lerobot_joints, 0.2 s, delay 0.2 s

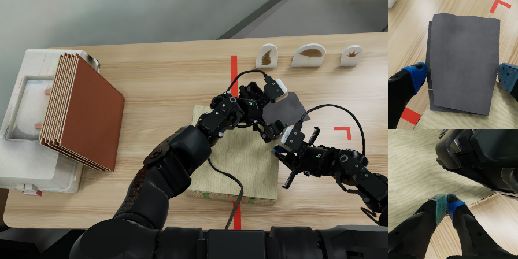R joints 14 49 -50 82 29 27 -4, 275 -107 96, 40 65 -64, 85 -52 1, 0. L joints -49 9 62 24 -32 -29 18, 380 -118 97, 28 -66 -70, -90 -44 5, 83. Camera 1 5 928, 37 10 -92, 2 -99 -11
{"right_j1.pos": 13.6, "right_j2.pos": 48.9, "right_j3.pos": -50.5, "right_j4.pos": 81.6, "right_j5.pos": 29.5, "right_j6.pos": 26.9, "right_j7.pos": -3.8, "right_grip.pos": 0, "left_j1.pos": -49.1, "left_j2.pos": 8.8, "left_j3.pos": 62.4, "left_j4.pos": 24.2, "left_j5.pos": -32.2, "left_j6.pos": -29.0, "left_j7.pos": 18.2, "left_grip.pos": 88}

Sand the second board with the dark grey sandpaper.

{"right_j1.pos": 14.0, "right_j2.pos": 49.0, "right_j3.pos": -52.6, "right_j4.pos": 81.3, "right_j5.pos": 29.6, "right_j6.pos": 25.7, "right_j7.pos": -4.5, "right_grip.pos": 0, "left_j1.pos": -49.0, "left_j2.pos": 8.3, "left_j3.pos": 61.9, "left_j4.pos": 25.0, "left_j5.pos": -32.6, "left_j6.pos": -28.2, "left_j7.pos": 19.4, "left_grip.pos": 53}
